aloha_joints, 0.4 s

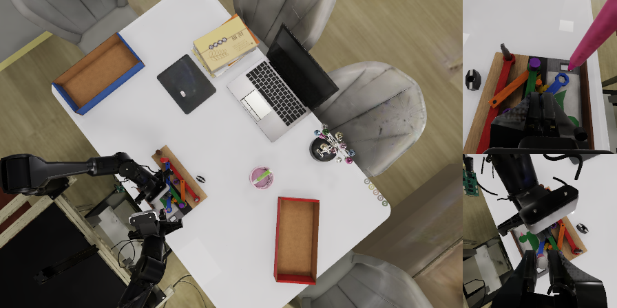R joints 23 80 -63 27 48 -49, 277 -83 178, 25 49 -83, 89 -45 0, 12. L joints -33 117 -74 -54 44 91, 310 -38 59, 3 -65 -76, -100 -5 0, 0. Camera 533 -142 1063, 6 7 -100, 77 -64 0
[-0.583, 2.049, -1.286, -0.944, 0.760, 1.592, 0.00, 0.395, 1.397, -1.095, 0.468, 0.835, -0.848, 0.14]

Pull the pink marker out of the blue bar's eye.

[-0.580, 1.995, -1.323, -0.897, 0.805, 1.514, 0.00, 0.397, 1.374, -1.110, 0.441, 0.835, -0.819, 0.00]
